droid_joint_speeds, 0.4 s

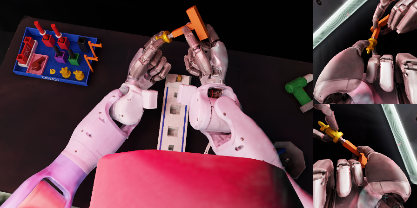R joints 37 -19 42 90 -40 -39 8, 555 10 279, 54 75 37, -79 30 53, 10, tips -46 -80 195, -45 -98 196, -28 -75 101, -8 -76 93, 11 -84 84. L joints 32 -16 52 67 -15 14 20, 547 68 232, 29 -52 80, 82 -29 -49, 17, tips -45 83 193, -45 108 192, -28 79 96, -7 80 91, 13 87 82. Camera 172 37 790, 34 4 -94, 13 -99 0

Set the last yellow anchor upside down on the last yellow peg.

[0.00, 0.00, 0.00, 0.00, 0.00, 0.00, 0.00, 1.00, 0.000, 0.000, 0.000, 0.000, 0.000, 0.000, 0.000, 0.000, 0.000, 0.000, 0.000, 0.000, 0.000, 0.000, 0.000, -0.01, -0.01, 0.01, -0.03, 0.00, 0.04, 0.00, 1.00, 0.000, 0.000, 0.000, 0.000, 0.000, 0.000, 0.000, 0.000, 0.000, 0.000, 0.000, 0.000, 0.000, 0.000, 0.000]
